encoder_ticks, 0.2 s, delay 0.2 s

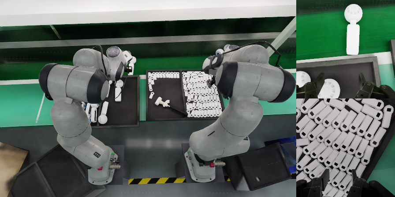R joints 0 8 -19 -140 4 146 -46, 456 -447 95, -1 1 -100, 42 -91 -1, 46. L joints -32 13 19 -137 -1 168 -9, 574 180 120, 33 -2 -94, -7 -100 -1, 68. Camera -168 2 1109, 47 1 -89, -2 -100 -2
2050,2139,1837,452,2098,3711,1520,46,1681,2198,2261,486,2033,3958,1943,68

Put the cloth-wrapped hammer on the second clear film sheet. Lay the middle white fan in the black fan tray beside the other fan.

2119,1969,1913,256,2005,3755,1586,46,1771,2340,2165,695,1986,3883,2004,68
